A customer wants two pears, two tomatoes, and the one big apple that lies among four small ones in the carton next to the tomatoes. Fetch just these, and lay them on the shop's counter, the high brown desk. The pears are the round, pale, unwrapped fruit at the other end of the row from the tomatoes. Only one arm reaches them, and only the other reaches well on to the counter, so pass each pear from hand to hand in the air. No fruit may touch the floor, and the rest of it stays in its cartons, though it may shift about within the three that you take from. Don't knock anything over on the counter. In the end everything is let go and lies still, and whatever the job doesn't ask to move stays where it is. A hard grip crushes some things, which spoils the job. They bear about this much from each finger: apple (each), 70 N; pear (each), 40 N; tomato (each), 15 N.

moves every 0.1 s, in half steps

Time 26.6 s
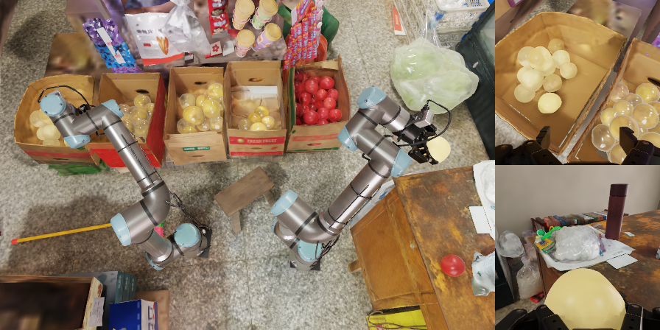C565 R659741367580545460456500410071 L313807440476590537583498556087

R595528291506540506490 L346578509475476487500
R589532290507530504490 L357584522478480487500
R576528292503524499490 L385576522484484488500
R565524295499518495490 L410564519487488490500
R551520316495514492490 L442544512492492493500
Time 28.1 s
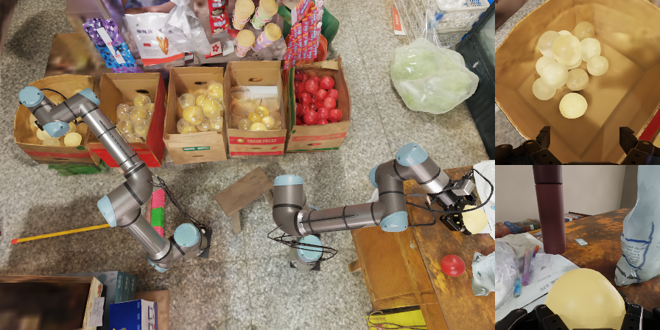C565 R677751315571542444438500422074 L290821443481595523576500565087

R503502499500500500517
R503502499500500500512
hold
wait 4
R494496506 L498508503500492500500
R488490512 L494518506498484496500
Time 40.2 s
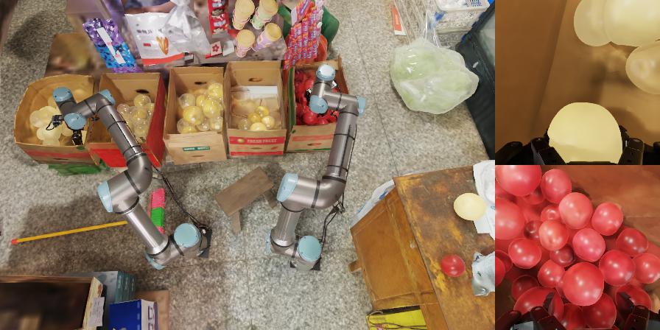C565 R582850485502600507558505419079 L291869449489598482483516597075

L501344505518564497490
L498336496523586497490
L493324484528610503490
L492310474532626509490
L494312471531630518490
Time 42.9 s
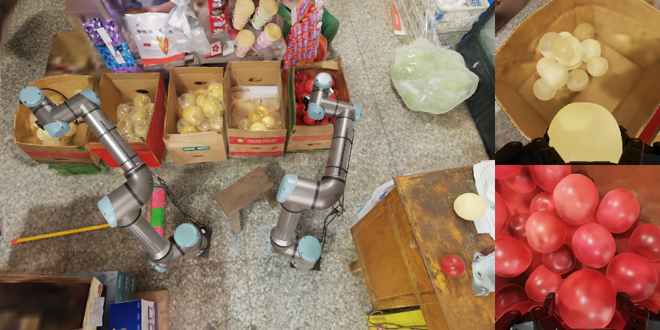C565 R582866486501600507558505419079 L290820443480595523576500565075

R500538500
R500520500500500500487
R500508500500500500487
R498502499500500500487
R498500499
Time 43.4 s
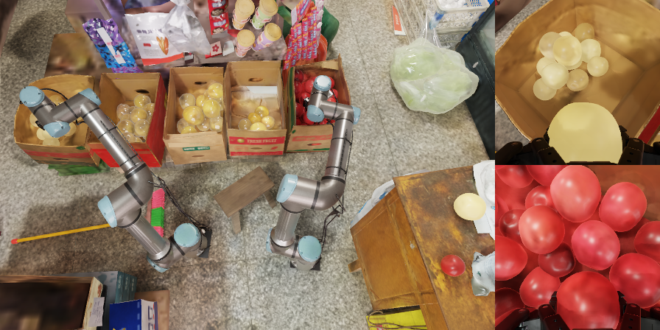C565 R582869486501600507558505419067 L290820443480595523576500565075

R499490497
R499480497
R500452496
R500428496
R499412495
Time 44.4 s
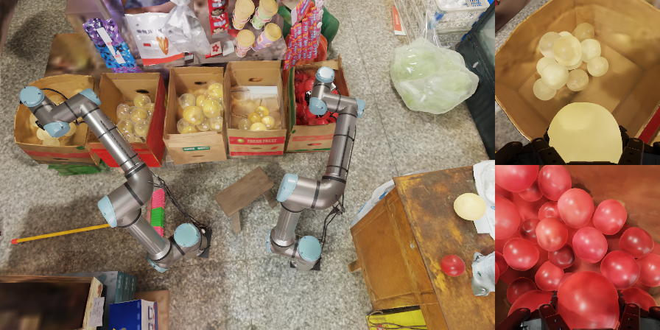C565 R582853485501600507558505419067 L290820443480595523576500565075

R501484498
R500492500
R500494500
hold
hold
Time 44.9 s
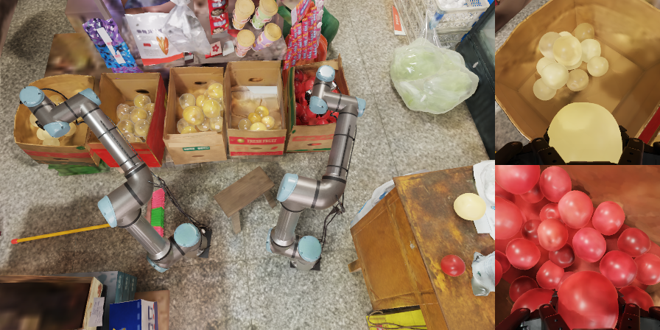C565 R582852485501600507558505419067 L290820443480595523576500565075

hold
hold
hold
hold
hold
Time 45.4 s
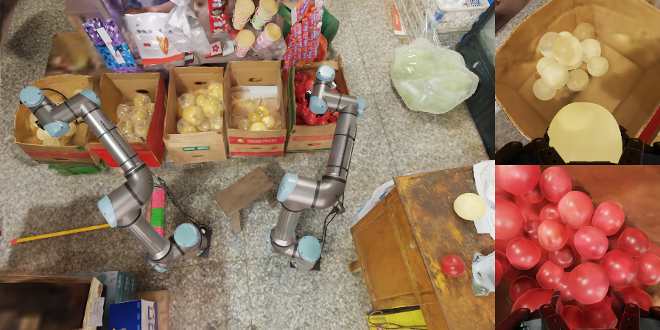C565 R582851485501600507558505419067 L290820443480595523576500565075

hold
hold
R506502513503500502494
R512502523508502502494
R527502556519502504494
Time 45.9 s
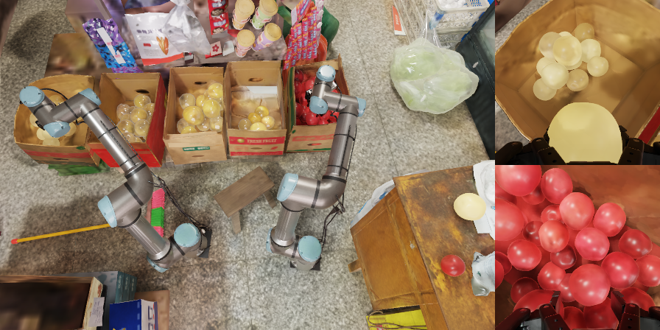C565 R582852486501600508558506419064 L290820443480595523576500565075

R541502584527502505490
R551500602532502505500
R557498612536502505500
R551498598530502504500
R543498584526502504500
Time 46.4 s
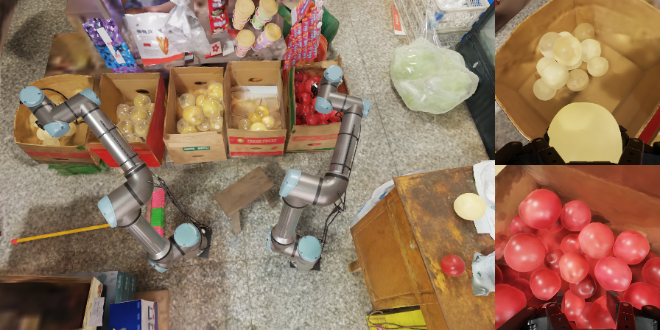C565 R589852500499597524557520420056 L290820443480595523576500565075

R530498555517502503500
R519498535511502502500
R511498521506500501500
R506498510
R504498505
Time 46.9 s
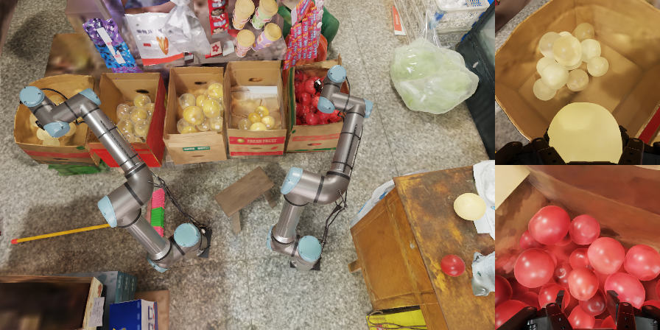C565 R592852506498596529556525421056 L290820443480595523576500565075

hold
hold
hold
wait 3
R499506502500500500510
R498514503500500500510
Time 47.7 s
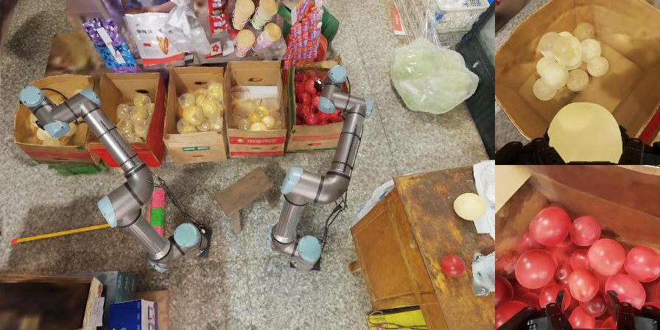C565 R593852506498595530556526422056 L290820443480595523576500565075

R498530511500500500510
R497548517500500500510
R496566523
R495580527
R495582527
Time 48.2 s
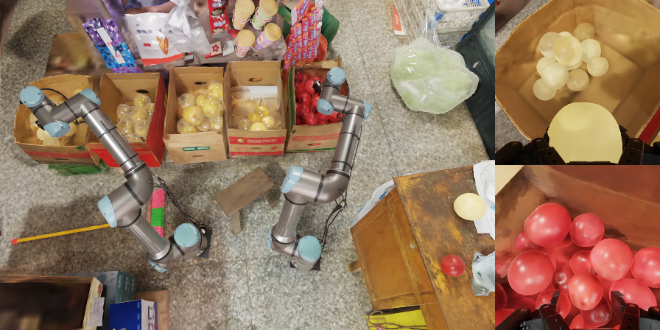C565 R592857508498595530556526422066 L290820443480595523576500565075

R495580525
R495566520
R495554516
R497538512
R498528508
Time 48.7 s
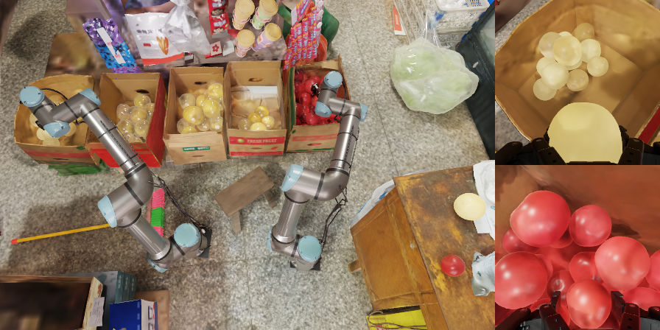C565 R592867512498595530556526422066 L290820443480595523576500565075

R499518502500500500488
R501514498500500500488
R500510496500500500488
R500506496
R500502496
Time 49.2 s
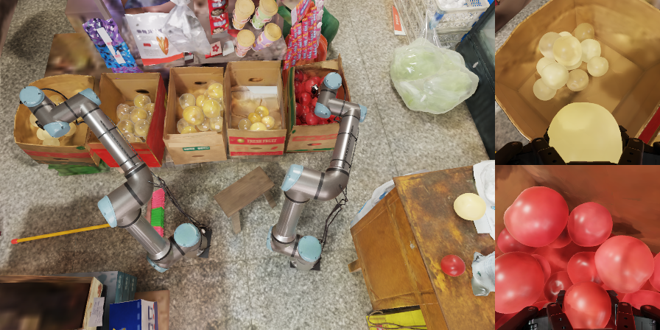C565 R592870512498595530556526422055 L290820443480595523576500565075

hold
R500490496
R500484493
R500478493
R500472493
R499476495
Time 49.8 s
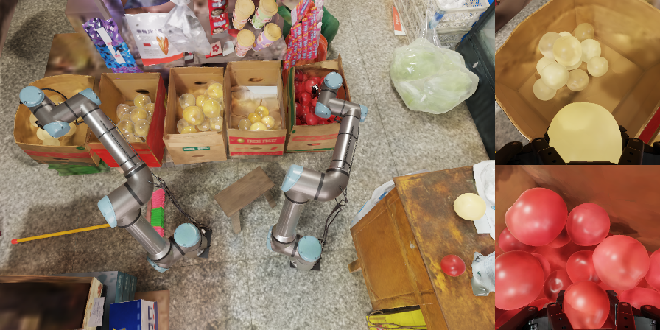C565 R592868511498595530556526422055 L290820443480595523576500565075

R500482496
R499488497
R501492498
R500494500
R500494500
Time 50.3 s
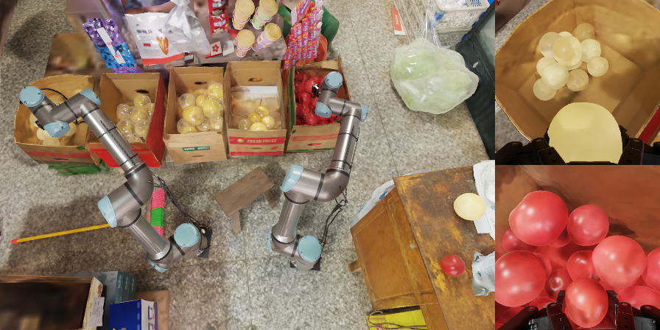C565 R592867511498595530556526422055 L290820443480595523576500565075

R500496500
hold
hold
hold
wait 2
R499504502500500500510
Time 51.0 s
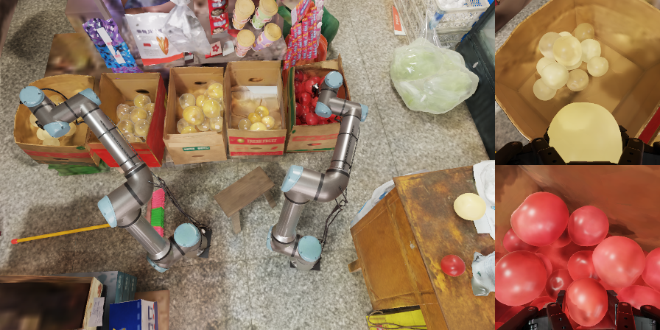C565 R592866511498595530556526422055 L290820443480595523576500565075

R498508503500500500510
R497514505500500500510
R495522509500500500510
R495524509
R495526509
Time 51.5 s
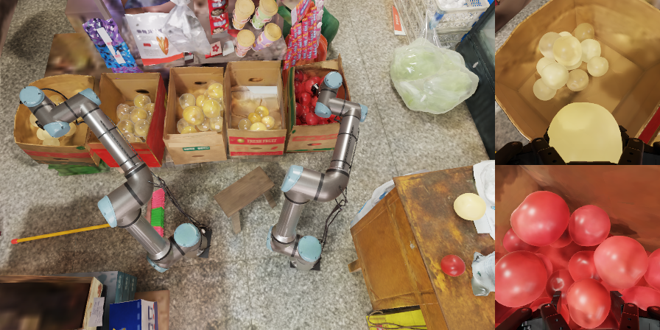C565 R592867511498595531556527422064 L290820443480595523576500565075

R497522505498500499488
R499518502498500499488
R500514500498500499488
R501512498
R498510499
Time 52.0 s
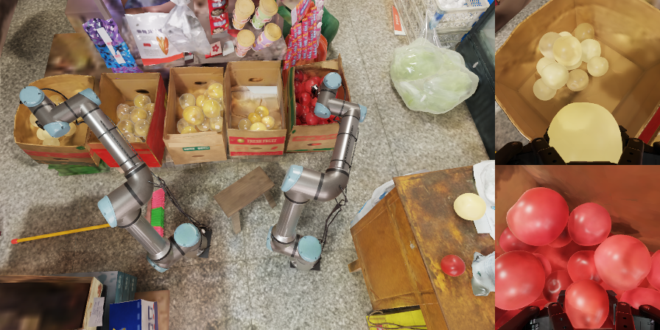C565 R592869511498595530556526422052 L290820443480595523576500565075

R498508499
R499498497
R499490495
R499484495
R500476493
R499478495
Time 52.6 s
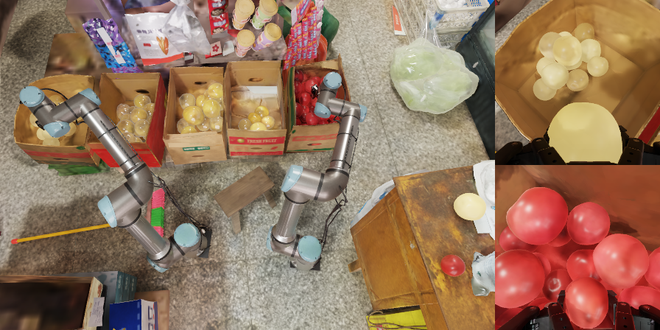C565 R592868511498595530556526422052 L290820443480595523576500565075

R500484496
R499490497
R501494498
hold
hold
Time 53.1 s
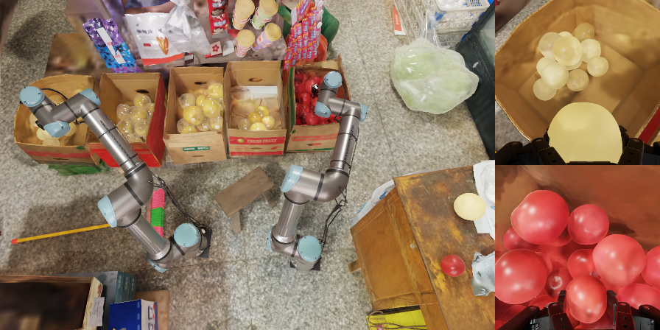C565 R592866510498595530557526422052 L290820443480595523576500565075

hold
hold
hold
R499506502500500500511
R498508503500500500511
R499516506500500500511
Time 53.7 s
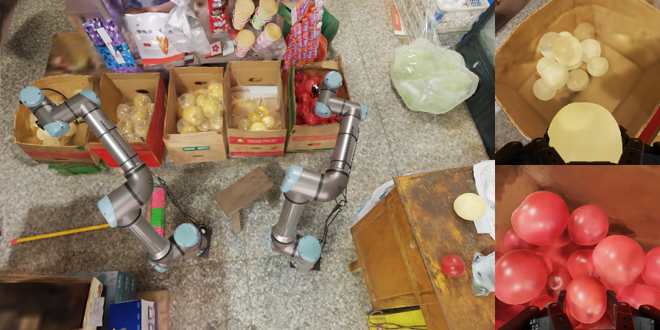C565 R592866510498595530557526422057 L290820443480595523576500565075

R498524508500500500511
R497526510
R497528510
R499522506499500502488
R499518502499500502488
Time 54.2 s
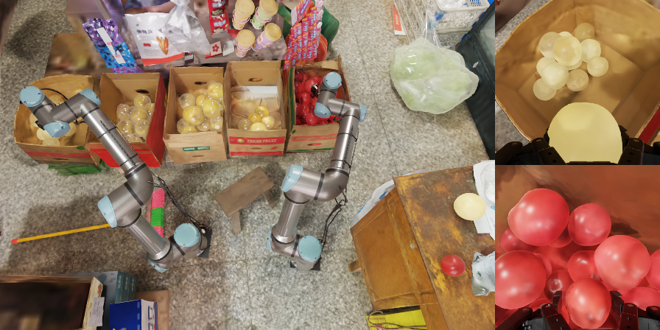C565 R592868511499595531557526422063 L290820443480595523576500565075

R500514500499500502488
R500510500
R500508500
R500506500
R499498497
R500490496
R500484493
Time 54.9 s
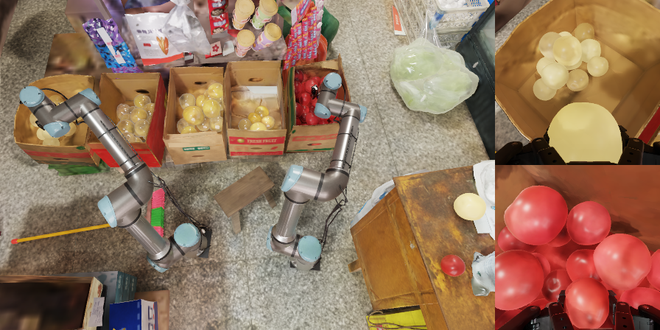C565 R592869511498595530556526422051 L290820443480595523576500565075

R501476491
R500476493
R500480496
R499484497
R501490498
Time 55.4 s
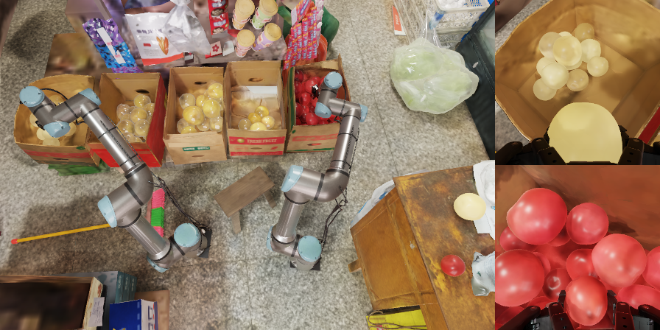C565 R592868510498595530556526421051 L290820443480595523576500565075

R500490500
R500492500
R498492499
R498494499
hold
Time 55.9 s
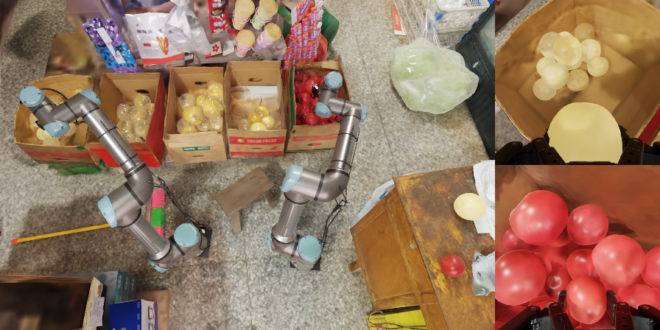C565 R592866510498595530556526422051 L290820443480595523576500565075

hold
hold
hold
hold
R499506502500500500510
R501510503500500500510
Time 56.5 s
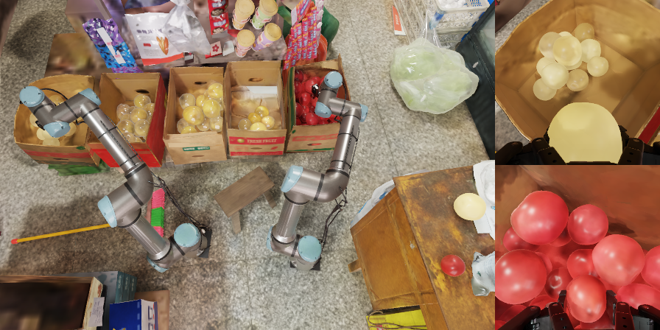C565 R592866510498595530556526422051 L290820443480595523576500565075

R500516504500500500510
R499524509500500500510
R499526509
R499526509
R501522505498500499488
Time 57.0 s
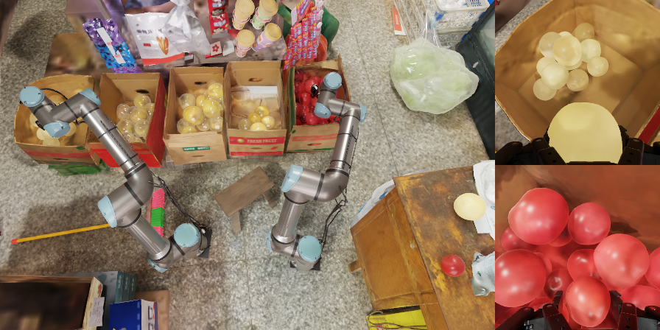C565 R592868511498595531556526422061 L290820443480595523576500565075

R502518504498500499488
R502514501498500499488
R502510501
R502508501
R502506501
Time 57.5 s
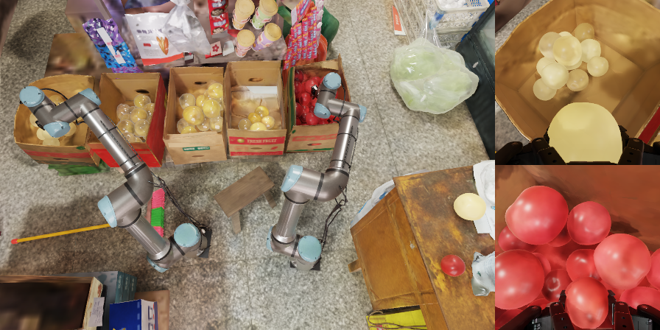C565 R592869511499595530557526422049 L290820443480595523576500565075

R501498498
R500490496
R501482494
R501476491
R501478494
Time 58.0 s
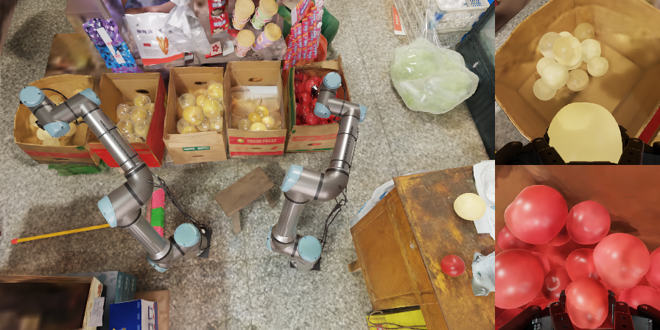C565 R592869511498596529557525421049 L290820443480595523576500565075

R501480494
R502484497
R502488497
R501488498
R501490498
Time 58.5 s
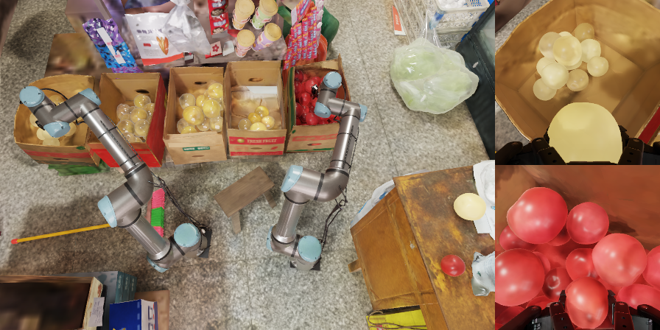C565 R592868510498596529557525421049 L290820443480595523576500565075

R501490498
R501494498
R500496500
hold
hold
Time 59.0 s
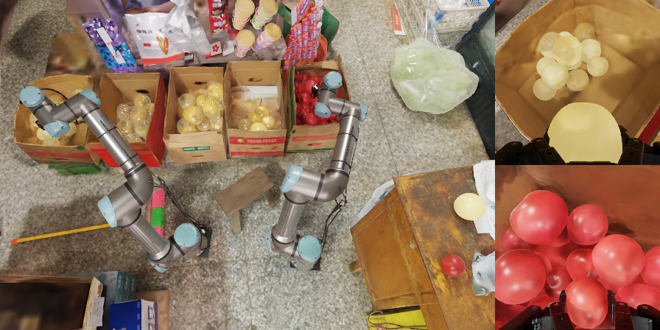C565 R592866510499595530557525422049 L290820443480595523576500565075

hold
hold
hold
hold
hold
hold
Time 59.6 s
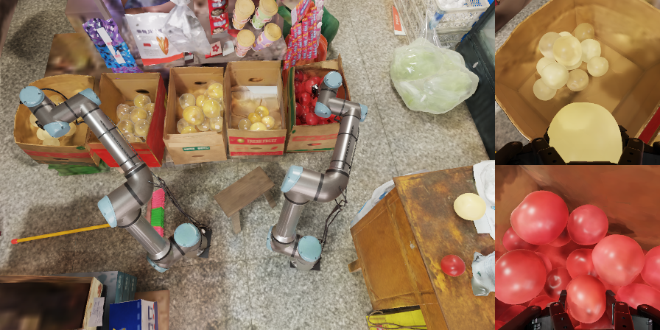C565 R592866510499595530557526422049 L290820443480595523576500565075

hold
hold
hold
hold
R502506501500500500510
R501508503500500500510
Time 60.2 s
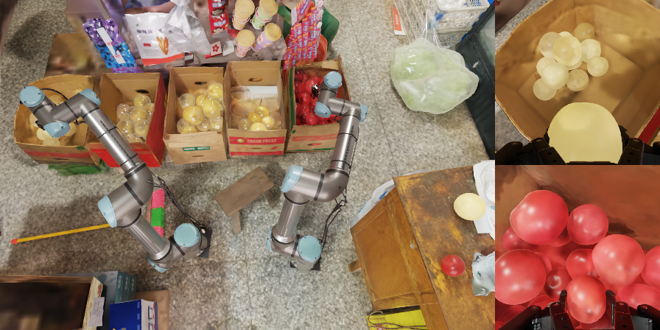C565 R592867510498595530556526422049 L290820443480595523576500565075

R500516504500500500510
R500522507500500500510
R499522506
R499522506
R500516504500500500488
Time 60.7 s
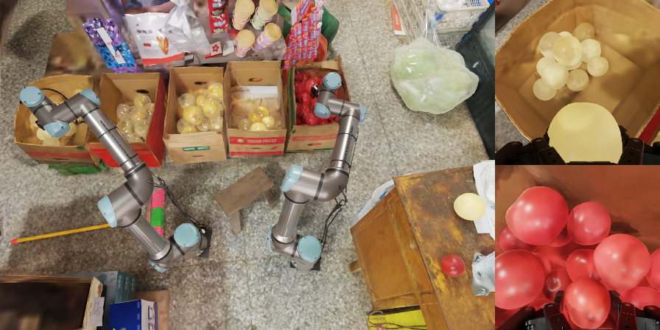C565 R592869511498595530557526422059 L290820443480595523576500565075

R501512503500500500488
R502508501500500500488
R501504498
hold
hold
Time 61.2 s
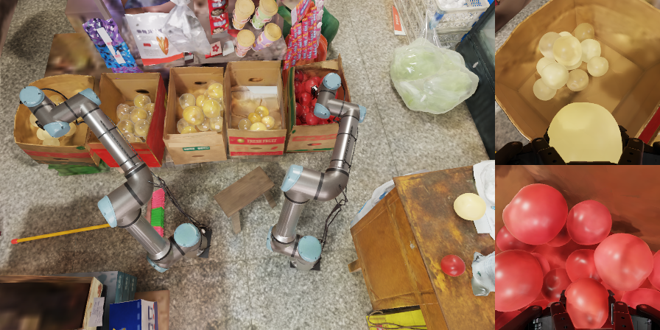C565 R592870512498595530557526422048 L290820443480595523576500565075

R501496498
R500492496
R501482494
R501472491
R501468491
R502468492
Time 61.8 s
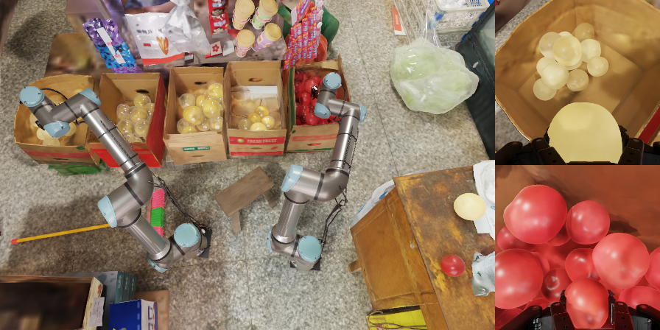C565 R592869511498595530557525421048 L290820443480595523576500565075

R501474494
R502482497
R501486498
R501490498
R501492498
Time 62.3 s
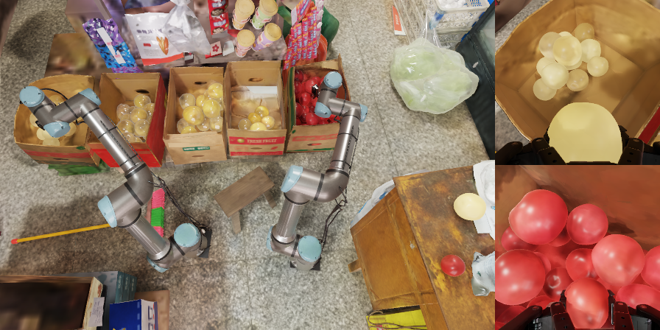C565 R592867510498595530557525422048 L290820443480595523576500565075

R500494500
hold
hold
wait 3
R499494497
R500484496
